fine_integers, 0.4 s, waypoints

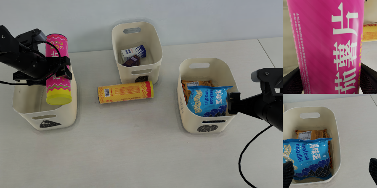R 250 -332 248, 76 -11 -64, -13 -99 1, 104. L 399 192 228, 26 -30 -92, -3 -95 31, 66. Camera -37 -4 728, 57 -7 -82, -12 -99 0
25040,-33176,24833,27840,-1779,12924,10412,39854,19239,22831,28020,205,3789,6609

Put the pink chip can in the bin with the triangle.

25052,-33195,24839,27837,-1774,12924,10492,42798,24722,21797,28888,50,3748,2538
